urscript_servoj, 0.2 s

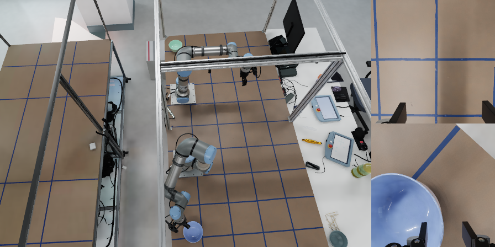R joints -30 -83 124 -135 -74 16, -58 -872 93, 18 -19 -96, -68 68 -26, 44. L joints -92 -92 -86 -88 91 -3, 521 230 347, 5 2 -100, 2 -100 -1, 88. Camera -41 -992 2051, 2 45 -89, 100 -7 -1
servoj([-0.5234, -1.4506, 2.1714, -2.3579, -1.2990, 0.2787]) # right
rq_move(126) # right
servoj([-1.6007, -1.6099, -1.5066, -1.5390, 1.5900, -0.0530]) # left
rq_move(0) # left

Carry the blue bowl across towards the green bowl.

servoj([-0.5035, -1.3854, 2.1897, -2.4442, -1.3030, 0.2969]) # right
rq_move(139) # right
